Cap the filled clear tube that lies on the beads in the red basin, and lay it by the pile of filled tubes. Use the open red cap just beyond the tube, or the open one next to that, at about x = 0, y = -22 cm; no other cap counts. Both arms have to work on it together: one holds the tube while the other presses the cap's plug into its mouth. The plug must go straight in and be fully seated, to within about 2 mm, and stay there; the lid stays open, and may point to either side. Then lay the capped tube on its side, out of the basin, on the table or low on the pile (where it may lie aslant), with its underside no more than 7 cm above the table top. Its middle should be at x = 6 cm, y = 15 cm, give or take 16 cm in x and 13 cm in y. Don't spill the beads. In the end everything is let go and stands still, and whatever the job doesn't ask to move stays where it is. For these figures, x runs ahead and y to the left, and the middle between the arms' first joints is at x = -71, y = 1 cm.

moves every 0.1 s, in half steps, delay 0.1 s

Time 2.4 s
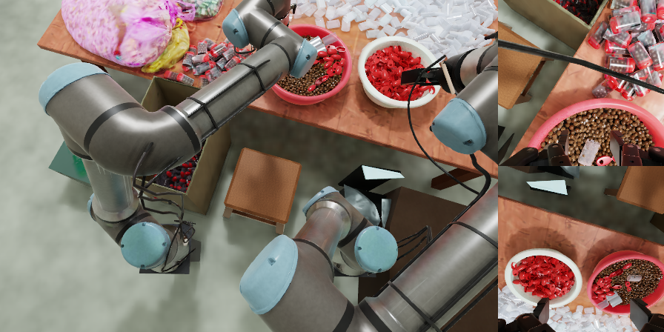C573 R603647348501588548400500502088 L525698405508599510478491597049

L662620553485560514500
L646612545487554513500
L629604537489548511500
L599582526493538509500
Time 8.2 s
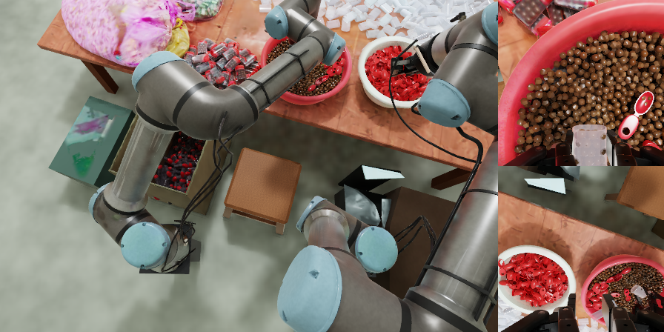C573 R597656362502592539400503497032 L546724416502600494562503578037

R415610662470484487500 L475444489564606499490
R412614660468484487500 L472446487564606499490
R410616658468484487500 L468452483564606499490
R410620656468484487500 L464456482564604499490
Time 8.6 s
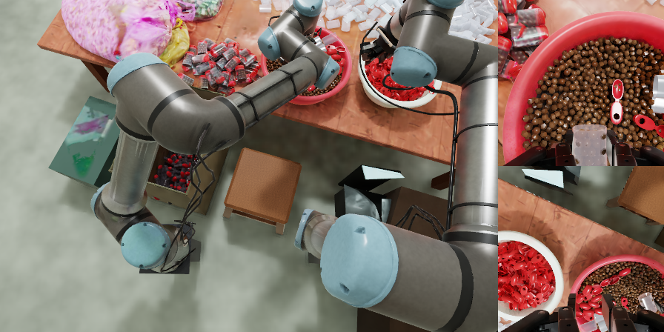C573 R587669381505596527401507490032 L543717415507598519590486542037

R410622652468484487500 L459464478564604499490
R409624650468484487500 L455470475564604499490
R407628645468484487500 L453480471566604499490
R406630641468484487500 L450486469566604497490
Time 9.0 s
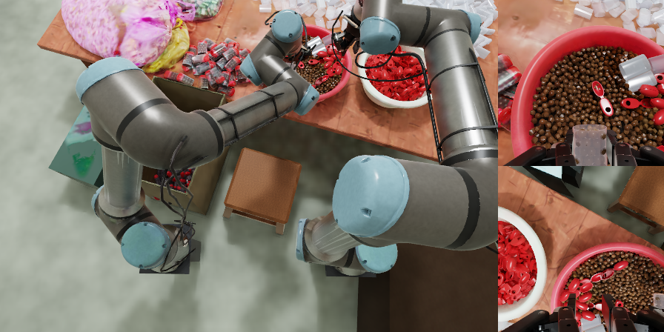C573 R577683400508599514402511482032 L539713413521590538598480495037

R404636637468484487500 L448496469564604497490
R401638631468486487500 L450502469564602497490
R400642623468486487500 L455508473558592498490
R400644615468486487500 L461510476552582499490
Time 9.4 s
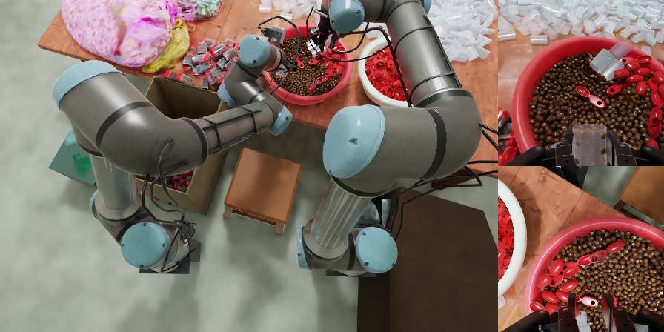C573 R566699417513599502404513474032 L534712410541578547585486450037

R408634596471486489500 L470510481542564500490
R416622581475488491500 L478512484530548501490
R434598559479490492500 L485510490520530500490
R450576541485492494500 L491508493512518501490
